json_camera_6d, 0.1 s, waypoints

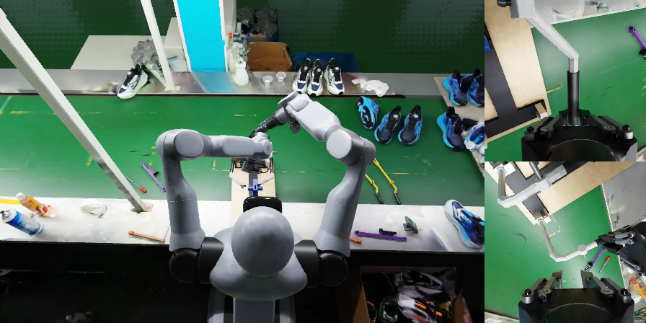R 38 -119 1293, -67 38 64, -39 56 -73, 29. L -43 -4 1322, -38 16 91, -89 -35 -31, 17. Camera 1330, -1 -54 -84
{"right": {"position": [0.038, -0.119, 1.293], "rotation": [0.635, 0.739, 0.225, -0.391, 0.558, -0.732], "gripper": 0.029}, "left": {"position": [-0.043, -0.004, 1.322], "rotation": [-0.270, 0.923, -0.275, -0.886, -0.350, -0.305], "gripper": 0.017}}

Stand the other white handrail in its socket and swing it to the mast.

{"right": {"position": [0.037, -0.119, 1.293], "rotation": [0.642, 0.732, 0.229, -0.382, 0.564, -0.732], "gripper": 0.030}, "left": {"position": [-0.036, -0.004, 1.322], "rotation": [-0.230, 0.932, -0.280, -0.891, -0.317, -0.324], "gripper": 0.000}}
